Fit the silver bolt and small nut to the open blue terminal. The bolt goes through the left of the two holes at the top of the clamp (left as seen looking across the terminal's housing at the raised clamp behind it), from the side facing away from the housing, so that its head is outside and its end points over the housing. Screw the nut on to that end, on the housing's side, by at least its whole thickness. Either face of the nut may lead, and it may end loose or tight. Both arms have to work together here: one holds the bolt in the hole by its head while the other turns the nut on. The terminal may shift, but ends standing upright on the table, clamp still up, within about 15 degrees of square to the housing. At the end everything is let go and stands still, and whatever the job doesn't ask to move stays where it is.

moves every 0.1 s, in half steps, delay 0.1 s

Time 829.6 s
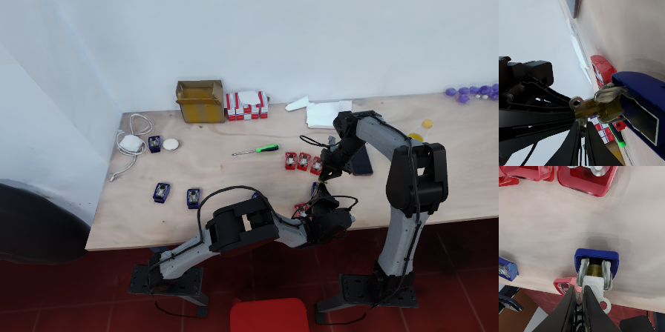C557 R557692361461590479591534476008 L557691355520519596465593489009

L500500500500498498515
R496496501
R496496501
R496496501
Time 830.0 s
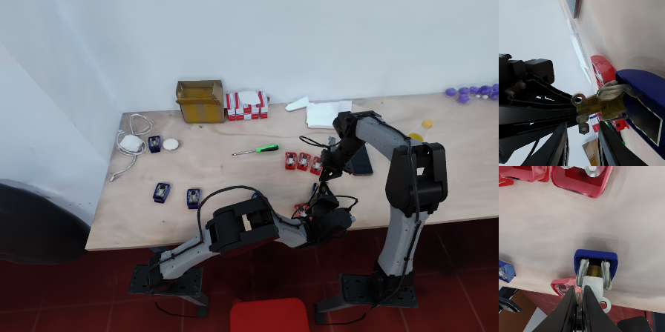C557 R558692360462590478592532476008 L557691355520519596466593488027

R496496501
R496496501
R498496500
R496496501
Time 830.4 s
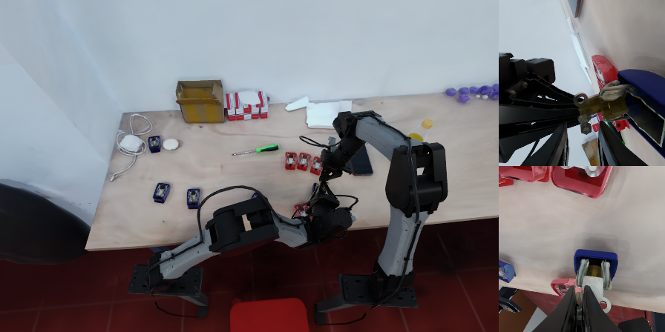C557 R558692360462590478592532476008 L557691356519519596466593488027

R498496500
R498496500
R498496500
R498496500
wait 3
L500502500492494461500
L500500500484486417500
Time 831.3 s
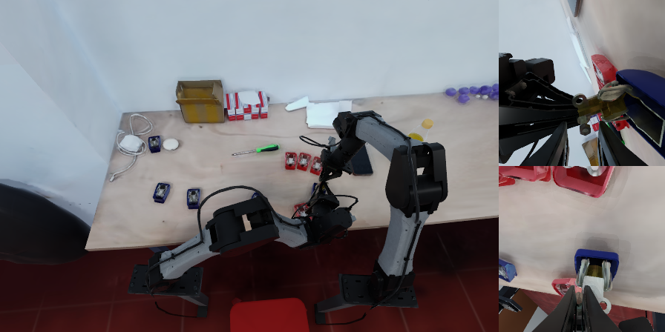C557 R558692360462590478591533476008 L557691356519519596468594488027

L500500500477480384500
R502498500 L500500500472476367500
R504500499 L500500500471474359500
R504500499 L500498500471474355500
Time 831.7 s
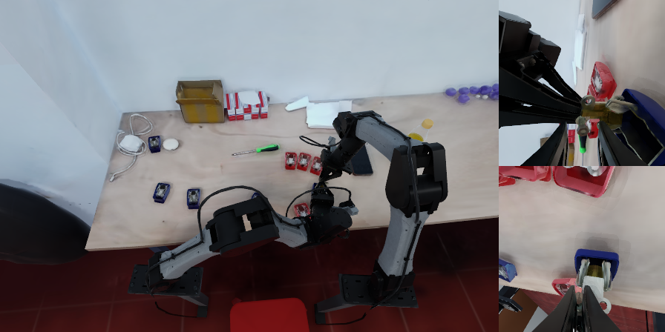C557 R558692360462590478591533476008 L557691355519520596519595477027

R506500499 L500498500470474353500
R506500499 L500498500470474351500
R506500497 L500500500470474351500
R506500497 L500500500470474351500
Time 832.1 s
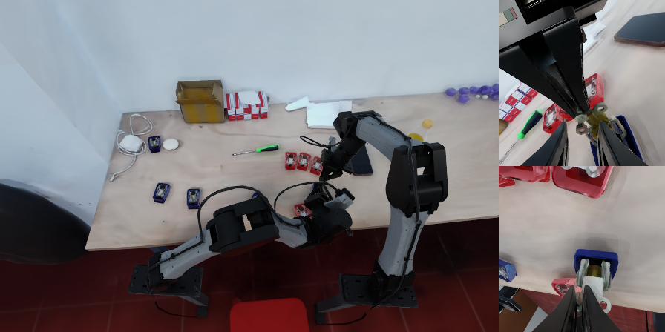C557 R558692361462590478591533476008 L557691355520520596578556472027

R504500497 L500500500478482392500
R504500497 L500500500486488433500
R504500497 L500500500493494467500
R504500497 L500498500497498482500
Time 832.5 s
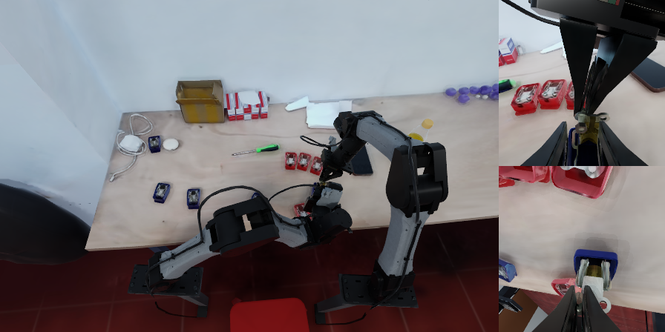C557 R558692361462590478591533476008 L558691355520520596597507478027

R504500497 L500498500499500492500
R501500496
hold
hold
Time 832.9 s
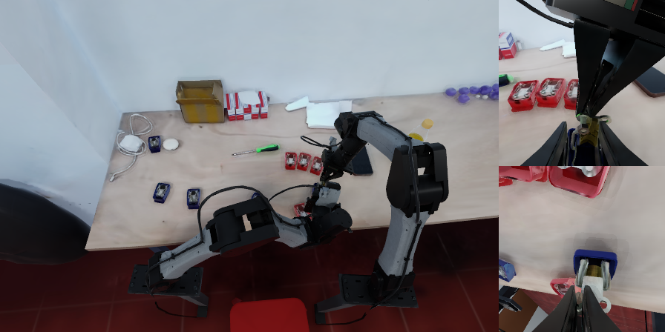C557 R559692360462590478591533476008 L558691355520520596598502479027

hold
hold
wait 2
L498502500493494467500
L498504500486488431500
